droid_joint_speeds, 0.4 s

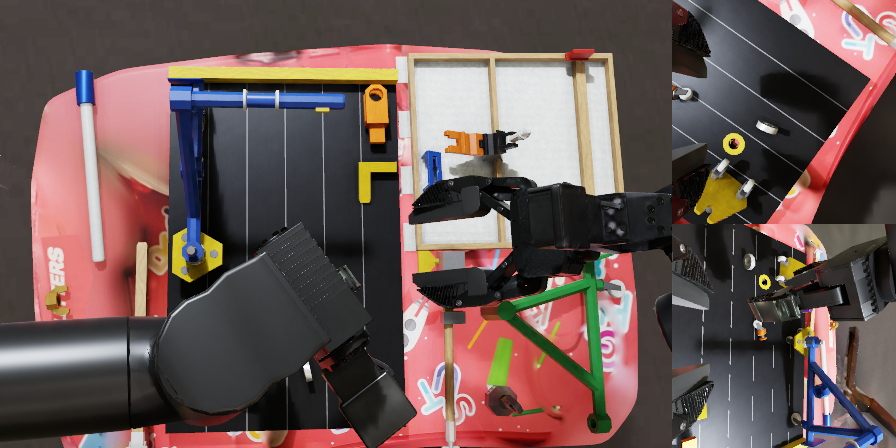R joints -12 -43 27 -95 -4 7 69, 378 -136 131, -3 76 -65, 100 4 0, 51. L joints -58 21 -97 -102 -29 32 -80, 307 -13 83, -7 1 -100, -57 82 5, 59. Camera 301 7 858, 14 -8 -99, -1 -100 8

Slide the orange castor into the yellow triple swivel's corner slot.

[0.00, 0.00, 0.00, 0.00, 0.00, 0.00, 0.00, 0.39, 0.26, 0.26, 0.34, -0.22, 0.12, 0.43, 0.22, 0.29]
